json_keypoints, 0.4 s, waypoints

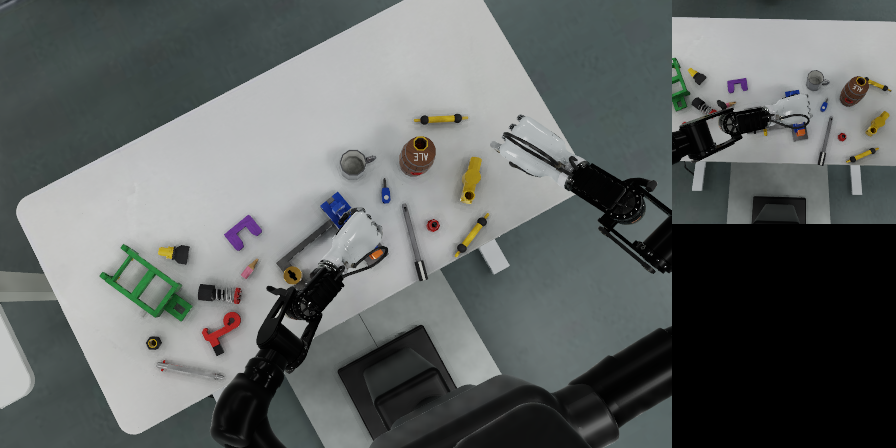R 408 -352 254, 4 37 -93, 93 32 17, 24, tips -67 134 179, -67 174 195, -65 125 143, -84 131 131, -103 137 120. L 422 -54 73, 4 -20 -98, 16 -97 20, 25, tips 39 114 195, 42 172 210, 45 124 155, 66 127 146, 87 134 139. Camera 343 54 1395, 9 -5 -99, -48 -88 0
{"right": {"points": [403.7, -396.3, 365.2, 387.4, -358.7, 250.2, 428.7, -344.4, 257.6], "thumb": [-66.7, 134.2, 178.6], "index": [-67.3, 173.8, 195.1], "middle": [-65.3, 125.0, 142.6], "ring": [-83.9, 131.1, 130.7], "little": [-102.6, 137.3, 119.6]}, "left": {"points": [417.4, -30.2, 190.8, 425.3, -75.6, 77.8, 418.0, -32.6, 68.8], "thumb": [38.6, 114.2, 194.8], "index": [41.6, 172.5, 209.5], "middle": [45.5, 124.2, 154.5], "ring": [66.3, 127.2, 145.6], "little": [86.8, 133.9, 139.2]}}

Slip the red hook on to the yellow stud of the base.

{"right": {"points": [403.6, -396.3, 365.2, 385.2, -359.3, 249.9, 431.0, -343.5, 258.1], "thumb": [-66.6, 135.1, 178.2], "index": [-67.3, 173.6, 195.1]}, "left": {"points": [418.4, -27.4, 209.2, 427.9, -76.2, 97.0, 419.4, -26.8, 86.5], "thumb": [38.7, 114.5, 194.8], "index": [41.6, 171.8, 209.5]}}
